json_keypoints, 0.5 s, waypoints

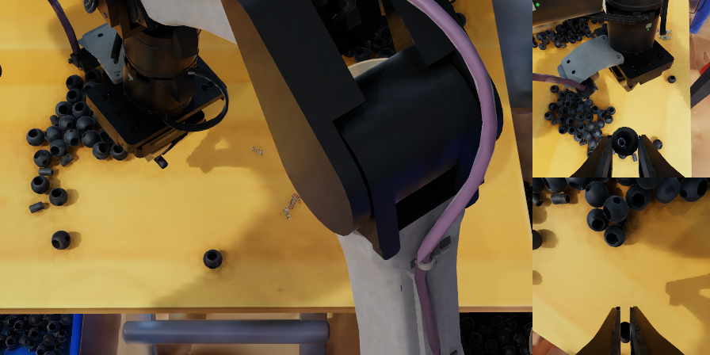R 285 32 60, -1 15 -99, 64 -76 -12, 6. L 268 153 197, 15 -77 -62, -98 -19 1, 16. Camera -150 -74 755, 50 0 -87, 0 -100 0
{"right": {"points": [285.2, 13.6, 178.4, 276.4, 41.5, 61.3, 292.9, 22.1, 58.3]}, "left": {"points": [250.5, 245.0, 271.7, 250.2, 149.0, 197.3, 285.8, 156.0, 197.0]}}

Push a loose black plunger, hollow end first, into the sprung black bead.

{"right": {"points": [259.7, -57.0, 200.9, 276.6, 31.0, 120.4, 289.8, 18.6, 112.1]}, "left": {"points": [250.3, 244.9, 271.6, 258.1, 150.6, 197.2, 277.7, 154.4, 197.1]}}
